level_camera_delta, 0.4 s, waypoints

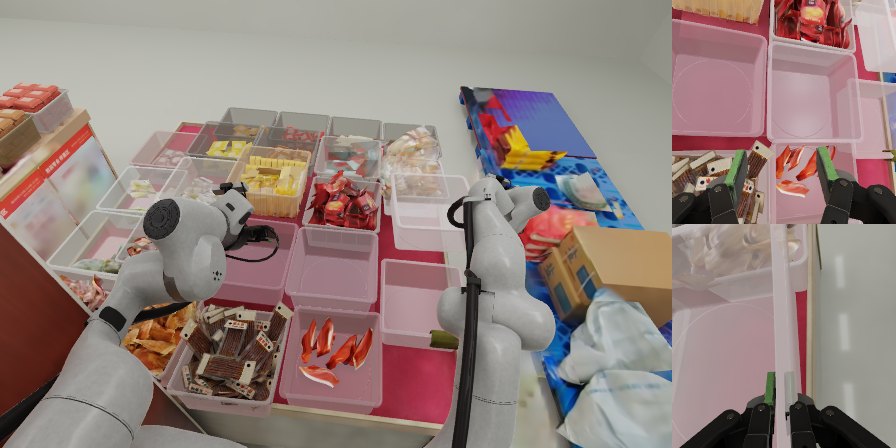R 524 910 928, -20 77 61, 96 27 -3, 12. L -176 685 583, 26 79 56, 96 -28 -6, 65. Camera 1191, 2 73 68, 100 -3 0

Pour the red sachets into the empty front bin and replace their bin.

R490559500501500499488 L500500500500500501501
